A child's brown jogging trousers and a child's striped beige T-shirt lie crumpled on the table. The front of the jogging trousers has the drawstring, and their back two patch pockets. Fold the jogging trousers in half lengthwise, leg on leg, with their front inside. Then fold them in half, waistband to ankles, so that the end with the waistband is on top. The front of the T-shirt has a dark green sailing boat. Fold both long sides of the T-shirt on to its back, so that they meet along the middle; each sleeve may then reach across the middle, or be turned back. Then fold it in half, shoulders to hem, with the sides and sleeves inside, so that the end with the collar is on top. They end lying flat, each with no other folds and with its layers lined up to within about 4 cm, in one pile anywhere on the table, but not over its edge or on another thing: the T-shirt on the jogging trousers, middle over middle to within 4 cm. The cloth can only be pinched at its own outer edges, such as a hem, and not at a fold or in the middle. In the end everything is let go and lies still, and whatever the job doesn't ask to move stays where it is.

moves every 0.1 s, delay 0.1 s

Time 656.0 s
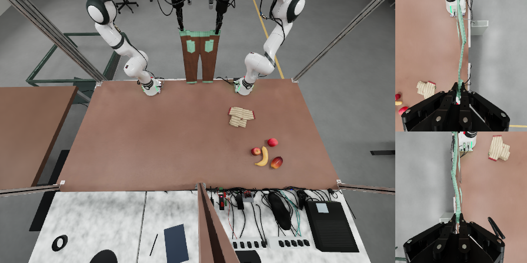C570 R469629499506600500502500400011e354596485 L534635501493600500498499600012e648607514

hold
hold
hold
hold
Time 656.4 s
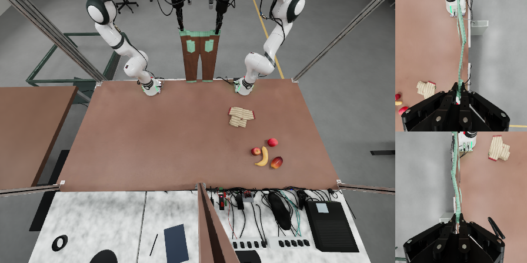C570 R470629499506600500502500400011e354596485 L534635501493600500498499600012e648607514

hold
hold
hold
hold
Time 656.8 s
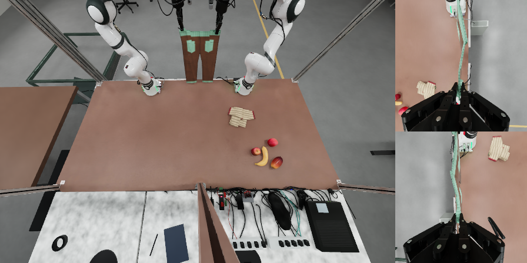C570 R470629499507600500502500400011e354596485 L534635501493600500498499600012e648607514

hold
hold
hold
hold
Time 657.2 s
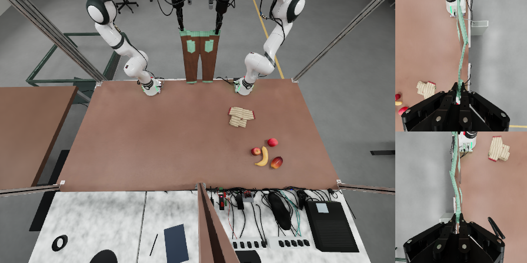C570 R470629499507600500502500400011e354596485 L534635500493600500498499600012e648607514

hold
hold
hold
hold
